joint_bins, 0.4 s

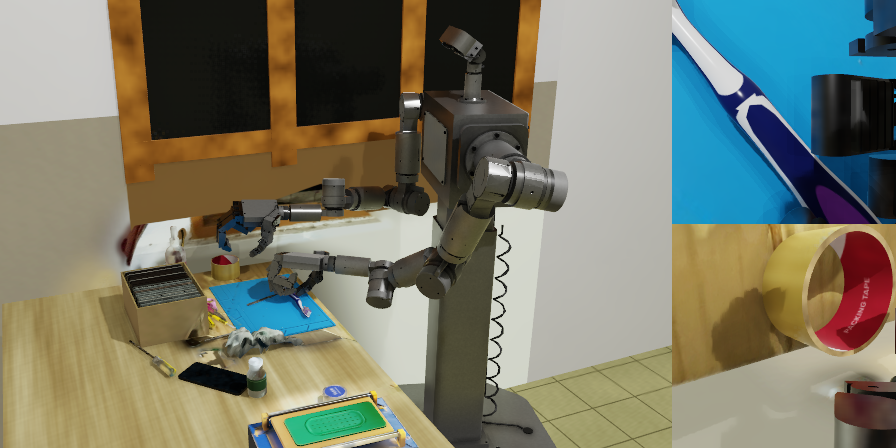R joints -89 94 -128 97 97 32 63, 580 -235 90, 27 4 -96, -88 40 -23, 52, tips -59 -61 140, -72 -120 139, -48 -139 137, -6 -90 63. L joints -102 -118 -58 30 -26 43 -126, 458 -66 16, 12 0 -99, 99 7 12, 6, tips -57 92 119, -58 118 115, -22 97 89, -11 105 33. Camera 530 1773 889, -10 -93 -34, -99 11 0

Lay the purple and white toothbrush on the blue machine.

128 128 128 128 128 128 128 111 128 128 128 128 128 128 128 128 128 128 128 128 142 130 132 165 115 107 150 0 128 128 128 128 128 128 128 128 128 128 128 128
